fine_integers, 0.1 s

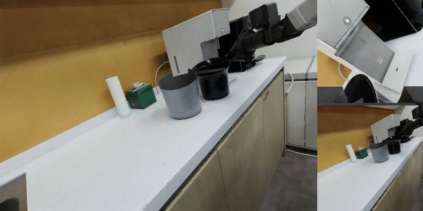R 529 -246 166, 80 -58 -15, -49 -48 -73, 28. Camera 204 451 279, 76 -57 -32, -65 -71 -28
52883,-24616,16643,-17127,15224,-19520,2800

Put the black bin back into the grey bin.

53665,-24817,14971,-17334,15259,-19260,2829
